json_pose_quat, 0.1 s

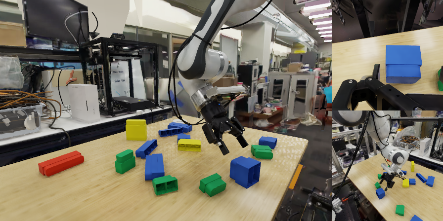R 414 46 88, -70 3 -72, 5 100 0, 87. Camera 132 517 324, 78 -58 -21, -60 -80 -1
{"arm": {"position": [0.414, 0.046, 0.088], "rotation": [0.376, -0.022, -0.926, -0.007], "gripper": 0.087}}

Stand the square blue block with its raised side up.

{"arm": {"position": [0.416, 0.043, 0.089], "rotation": [0.385, -0.021, -0.923, -0.010]}}
